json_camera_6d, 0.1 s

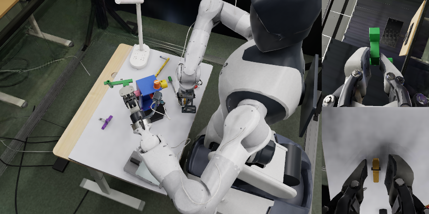R 126 -24 1480, 0 54 84, -100 -4 2, 27. L -140 -75 1115, -40 -90 18, 2 19 98, 12. Camera 1244, 0 -54 -84
{"right": {"position": [0.126, -0.024, 1.480], "rotation": [-0.044, 0.844, -0.535, -0.999, -0.039, 0.022], "gripper": 0.027}, "left": {"position": [-0.140, -0.075, 1.115], "rotation": [0.916, -0.397, 0.055, 0.023, 0.188, 0.982], "gripper": 0.012}}

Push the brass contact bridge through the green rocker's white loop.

{"right": {"position": [0.126, -0.023, 1.479], "rotation": [-0.038, 0.844, -0.536, -0.999, -0.033, 0.018], "gripper": 0.000}, "left": {"position": [-0.140, -0.074, 1.116], "rotation": [0.915, -0.399, 0.055, 0.024, 0.189, 0.982], "gripper": 0.000}}
